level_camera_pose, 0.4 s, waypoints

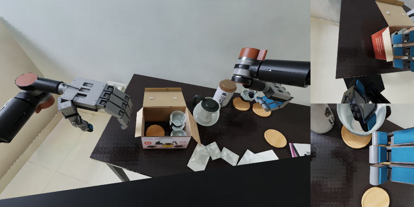R 533 617 504, -29 96 3, -85 -27 45, 0, tips -101 -74 130, -82 -85 115, -50 -87 91, -26 -103 88. L -204 492 287, 1 100 -2, 94 0 34, 97, tips -102 49 143, -130 164 143, -102 180 142, -69 190 140. Base. Head -8 52. Camera 682, 0 79 61, 100 0 0
R633654376471596503415473545000t500500500i500500500m500500500r500500500 L449623322501600498594500534097t500500500i500500500m500500500r500500500 B500500500 E500500

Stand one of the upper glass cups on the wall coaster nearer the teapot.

R633663376471596503415473546000i500501499 L449623322501600498594500534100r500499500 E501500
